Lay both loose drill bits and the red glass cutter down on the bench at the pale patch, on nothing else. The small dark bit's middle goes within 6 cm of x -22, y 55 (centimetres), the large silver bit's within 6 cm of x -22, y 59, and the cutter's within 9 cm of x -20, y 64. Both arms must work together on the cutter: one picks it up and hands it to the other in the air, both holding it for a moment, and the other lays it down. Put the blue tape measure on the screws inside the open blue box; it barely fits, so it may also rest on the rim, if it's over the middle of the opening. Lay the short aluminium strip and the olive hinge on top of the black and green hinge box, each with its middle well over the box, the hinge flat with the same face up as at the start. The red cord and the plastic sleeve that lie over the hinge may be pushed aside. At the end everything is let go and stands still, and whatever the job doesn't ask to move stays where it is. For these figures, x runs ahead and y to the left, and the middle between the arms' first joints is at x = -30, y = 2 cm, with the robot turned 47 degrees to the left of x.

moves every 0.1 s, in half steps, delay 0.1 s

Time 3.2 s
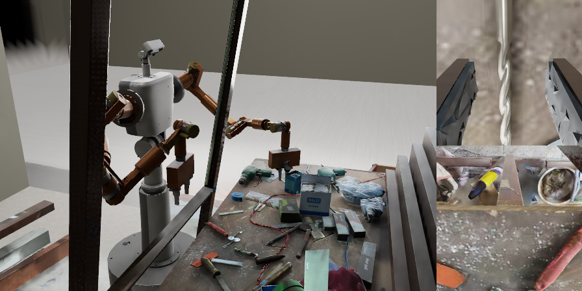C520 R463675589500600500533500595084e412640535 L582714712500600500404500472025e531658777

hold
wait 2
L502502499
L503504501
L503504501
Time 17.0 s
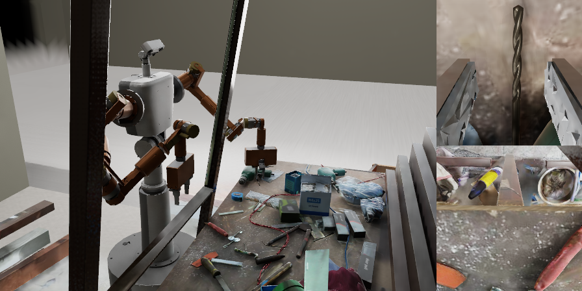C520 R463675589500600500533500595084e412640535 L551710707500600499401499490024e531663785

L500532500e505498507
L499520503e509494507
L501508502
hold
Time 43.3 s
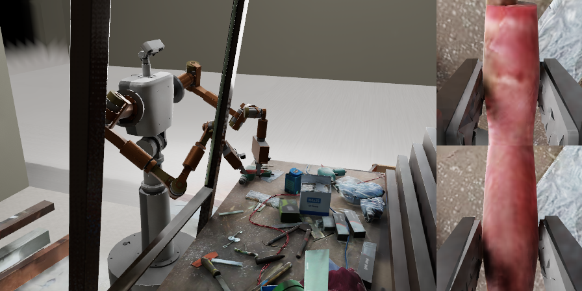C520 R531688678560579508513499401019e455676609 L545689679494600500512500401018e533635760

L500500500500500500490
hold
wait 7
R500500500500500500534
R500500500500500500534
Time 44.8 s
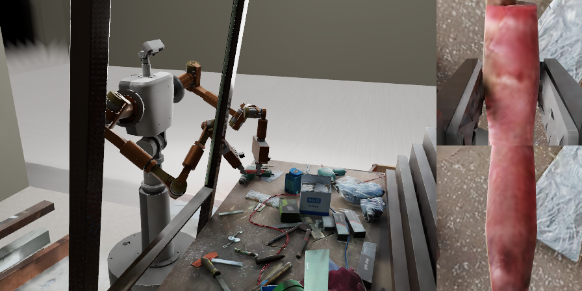C520 R529685678561579508513500401052e455676609 L545689679494600500511501401018e534635760

R471466479514518497500e477520513 L509502520500502500490
R469472469522532496500 L511508536
R474486458528554496493 L526518571500506500490
R478498451533570496493 L537520599500510500490
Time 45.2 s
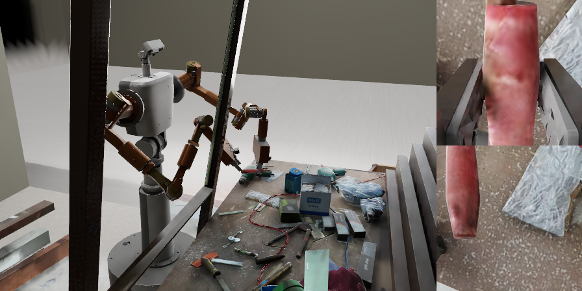C520 R523678672564576506494513401050e451680612 L548690685495600500509500400018e538636766

R478508451532582499494 L544522618501510502490
R478512451528588500495 L540522620503510501490
R478518453523592504495 L541522623503510501490
R482520451520592508500 L541522621501510502490
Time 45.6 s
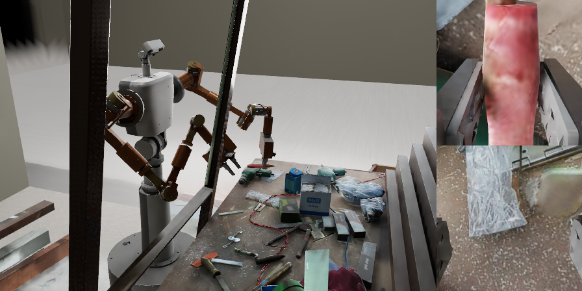C520 R519680661562577482438533429042e445685624 L557693708495600500502500400018e546643788

R484524451521590511495 L539522622501510502490
R485530448522592513500e526478542 L537522625503510501490
R490534448520592514500e535472525 L537524625503510501490e501524606
R494534449519592516500 L537526623501510502490e494524605
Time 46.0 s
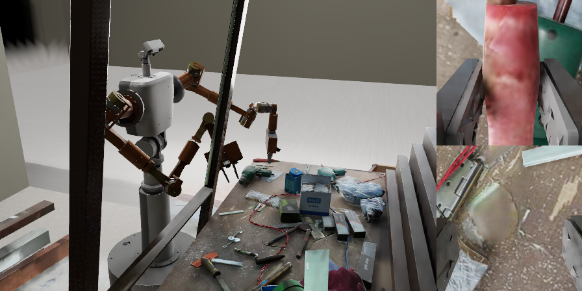C520 R515687650533586461406533492037e447683636 L567697734495600500494500400018e549648811

R495538453518590519500 L534536615501510502490
R497540456518590519500 L533544613501510502490
R502540459514590520500e547460495 L527554601501510504490
R504540464511588524500e555452482 L523560592503510503490
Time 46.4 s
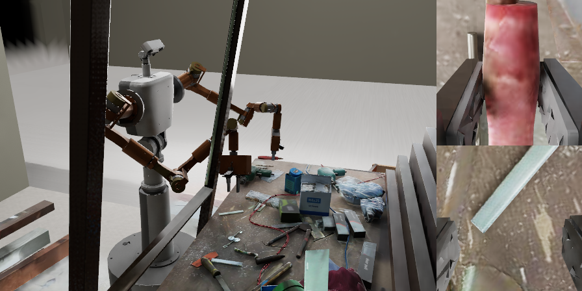C520 R515695639494593464421518559037e455676641 L576704758495600500486500401018e547652832

R506532470506574523500 L514554561501506502490
R506526476506564523500 L504550535e483518528
R505518485504544518500 L495534515e488514509
R505512492502528512500 L488520502
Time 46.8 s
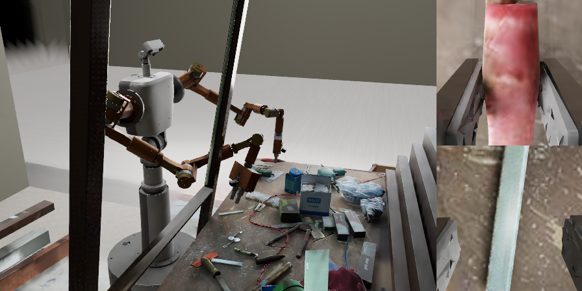C520 R516702633462591482461503592037e464667639 L581713771496600501484501401018e544654842

R502504495502514506500e513488484 L490510497501502502521
Re506496487 L492506496501502502521
L490504497501502502508
L490504497
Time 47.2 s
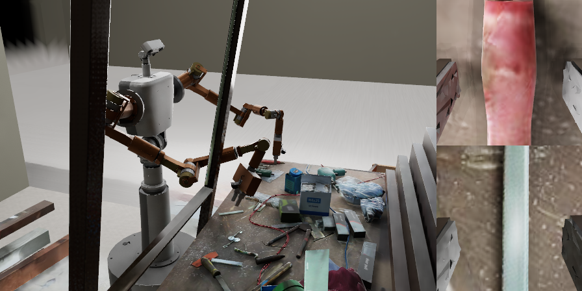C520 R516703631457589486470500595037e467664637 L580715771495600501484501401038e543655843

L490496497
L490486497
L495462498
L496444500
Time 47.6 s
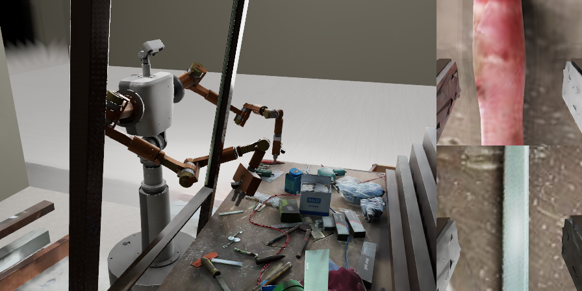C520 R516703631457589486470500595037e467664637 L579713770495600502483501401038e544654842

L497430499501502502520
L495426498501500502520
L497440497498500501507e511486490
L497462497e505494492
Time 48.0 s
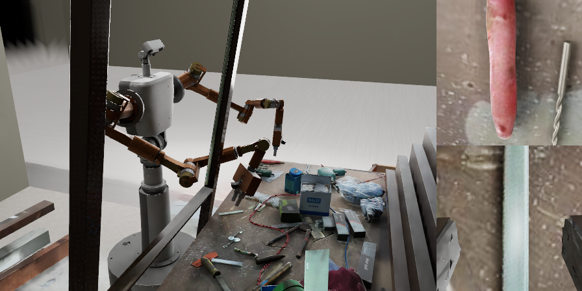C520 R516703631457589486470500595037e467664637 L579698770495600501483500401058e547650841

L495482498
L493498498
L493502498
L495502498
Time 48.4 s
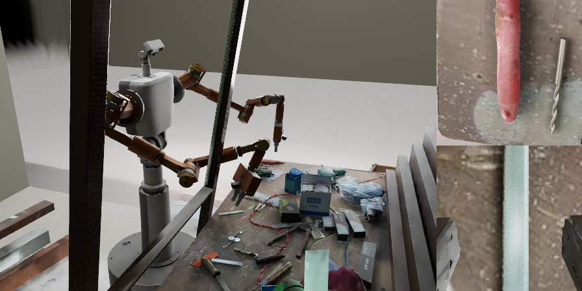C520 R516703631457589486470500595037e467664637 L580694771495600501484500401059e548649841

L495502498
L495502498
L497502499
hold
hold
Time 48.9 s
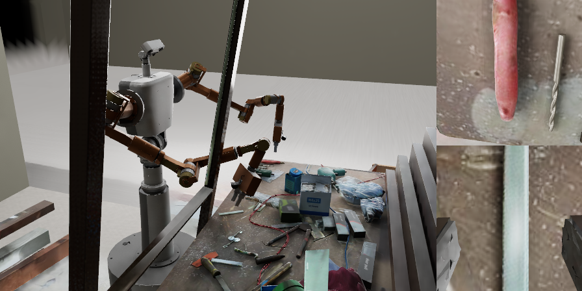C520 R516703631457589486470500595037e467664637 L580694771495600501483500401059e548649841

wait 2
R498510501
R496518501499502503500
R494530502
R492540503
R494540500
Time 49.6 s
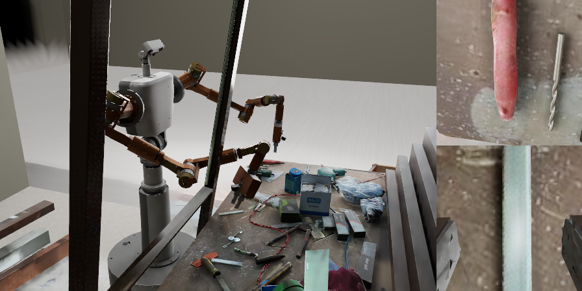C520 R516708631457589486471501596037e466665637 L579694771494600501483500401059e548649841

R496534500499500503500
R498522501
R500510500
R500504500
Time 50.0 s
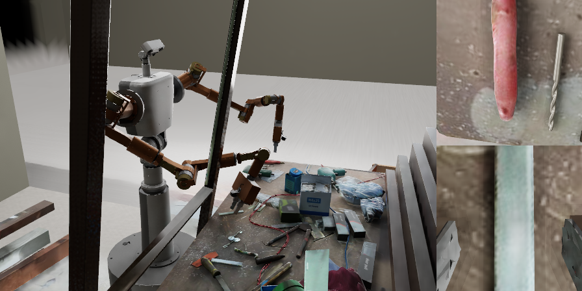C520 R515713631456588485471501596037e465666637 L579694771494600501483500401059e548649841

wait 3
R500502500
R500504500
R500504500
R500506500
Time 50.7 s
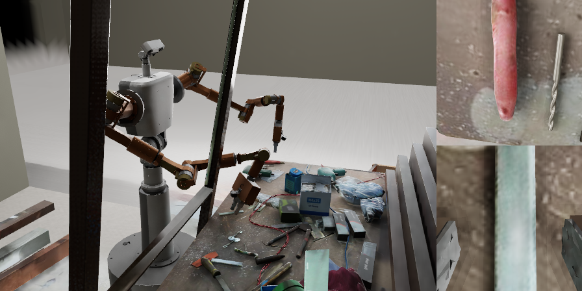C520 R515714631456588485471502596037e465666637 L579694771494600501483500401059e548649841

R500506500
R500504500
R500504500
R500500500
R500500500
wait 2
R500502500500500500463
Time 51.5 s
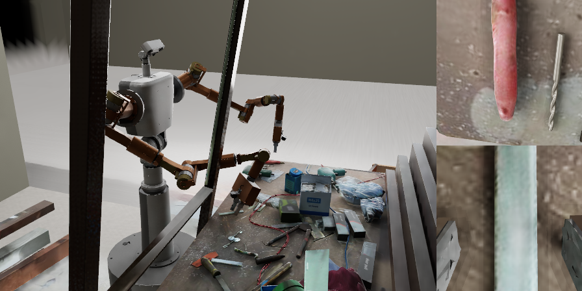C520 R515715631456588485471502596037e465666637 L579694771494600501483500401059e548649841

R500502500500500500463
R500502500500500500483
R499502498500500500486
R500502500500500500486
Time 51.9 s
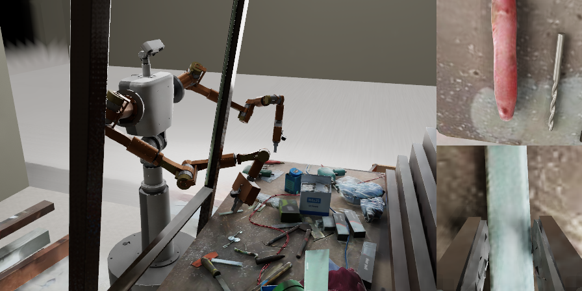C520 R515715633456589486471500596015e465666638 L579694771494600501483500401059e548649841

R502500499500500500486
R502492499
R500484500
R504468499500486500490
R508458497500474500490
R515452499500454500490
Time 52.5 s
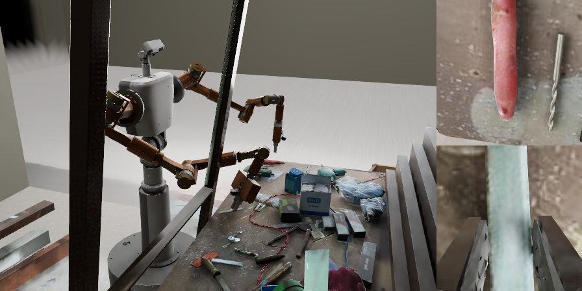C520 R515711632456588483464500593015e465666637 L579694771494600501483500401059e548649841

R519450499500438500490
R519454499499434498490
R518460498499436498490e500506472
R515472499500454500490e504502471
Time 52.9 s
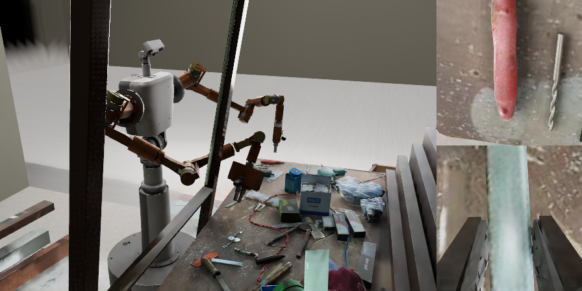C520 R519701632468588466427500568015e466666637 L579694771494600501483500401059e548649841

R511480496498470501490
R504490499500486500490
hold
hold
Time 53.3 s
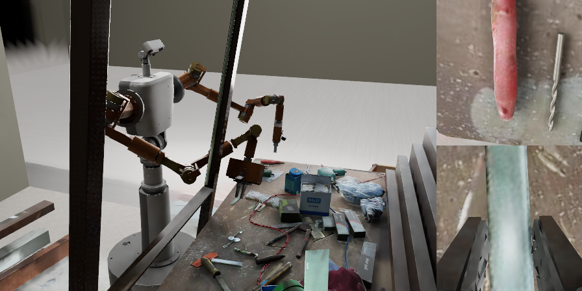C520 R521697632476588460415501553015e466666633 L579694771494600501483500401059e548649841

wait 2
R503500501e501500502
R507502502502494499490e499500503
R514504503504486499490e498502505
R521504505506482500490e498500507
R525504504510478498490e499498509
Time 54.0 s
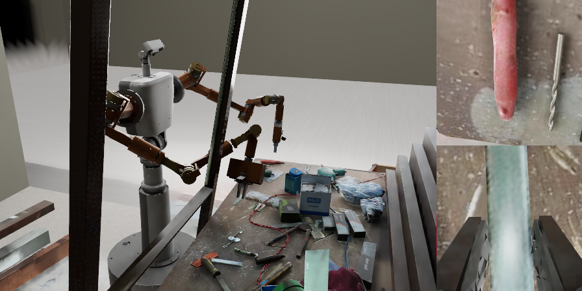C520 R523697632479589460412500547015e466666633 L579694771494600501483500401059e548649841

R530504506510474498490e498500511
R537504508510470498490e500498513
R541504508512464498490e499498515
R544504509511460496490e497500516
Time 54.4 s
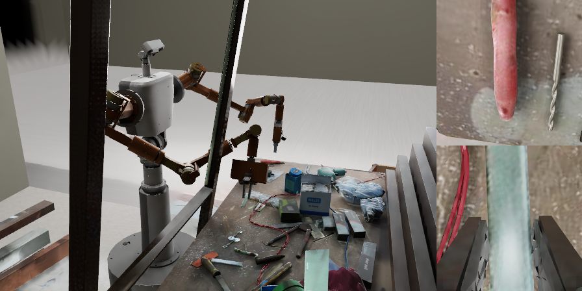C520 R530698633488592464404498527015e466666636 L579694771494600501483500401059e548649841

R547502511509458497490e498500518
R548500508509458497490e498498518
R550500509509456495490e498498518
R551500507504454494490e496500518
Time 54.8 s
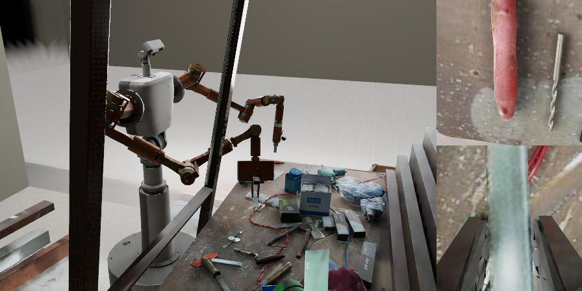C520 R540698635501595469400499494015e465666639 L579694771494600501483500401059e548649841

R551498507502454495490e496498518
R551496507502452493490e497498520
R550496503500454494490e496500518
R548496502498456494490e496498518
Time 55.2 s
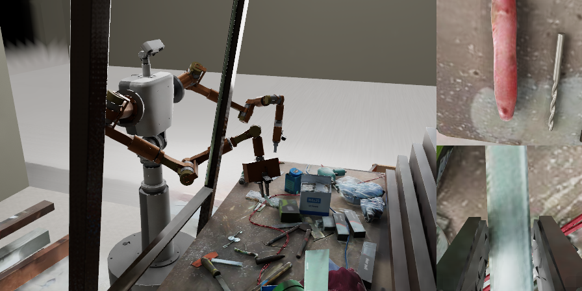C520 R551698636516595473409504458015e465665643 L579694771494600501483500401059e548649841

R545494500495458493490e495500517
R543494501495460491490e495500517
R540492500493462492490e495500517
R536494499492464495490e497498516
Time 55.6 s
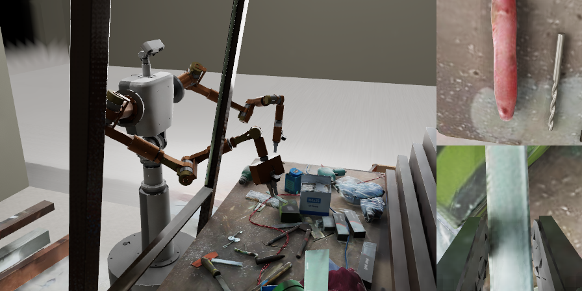C520 R561696636529593476427506432015e464665646 L579694771494600501483500401059e548649841

R533494498492468495490e497498514
R529494498492472495490e496500512
R525496497492474495490e495500510
R520496497492478496490e497500510
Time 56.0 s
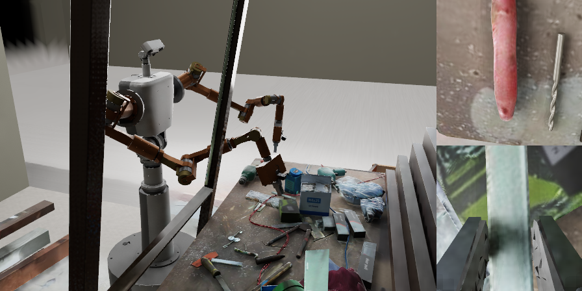C520 R568695635538590478446503416015e463665649 L579694771494600501483500401059e548649841

R516496496494484496490e498498507
R512498498495490498490e498500505
R506500500497494499490e501498504
Re501500502
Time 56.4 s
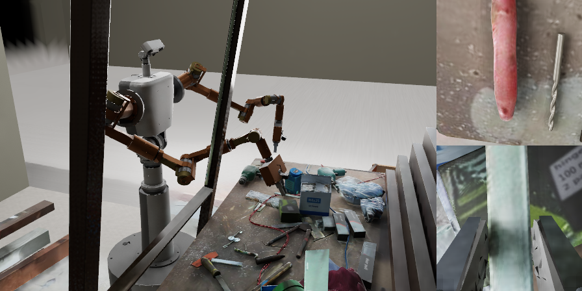C520 R571694634542588479455500411015e463665650 L579694771494600501483500401059e548649841

hold
hold
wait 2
R500508500
R500518500
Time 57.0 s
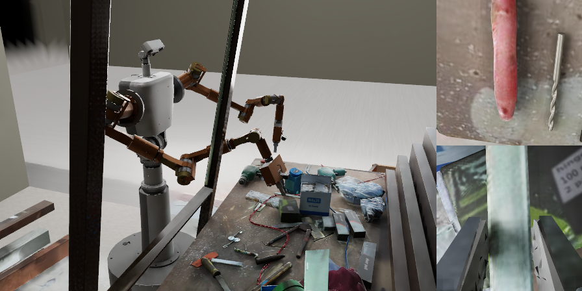C520 R571694634543588479456500410015e463665650 L579694771494600501483500401059e548649841

R500528500e497516469
R500536500e496520459
R499528496
R499514498
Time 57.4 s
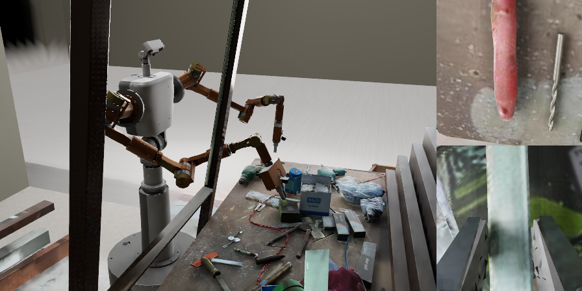C520 R571700635543588479456500410015e462668646 L579694771494600501483500401059e548649841

R500508500500500500518e503506469
R500502500500500500518e507504461
R500500494498502501509
hold
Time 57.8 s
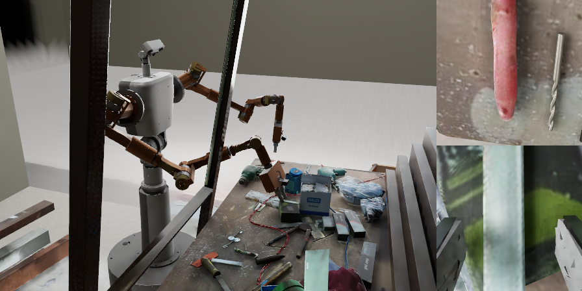C520 R571702635543588479456500410032e461669641 L579694771494600501483500401059e548649841

hold
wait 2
R498492501
R497482499501502502500
R479478506504520505508
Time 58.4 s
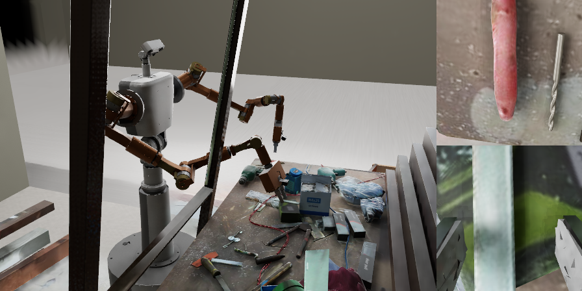C520 R570701634542588479455500411032e462669641 L579694771494600501483500401059e548649841

R461476510507536508508e516484496
R439488520514558514517e518482502
R425498517516574515515
R431502521517578511507
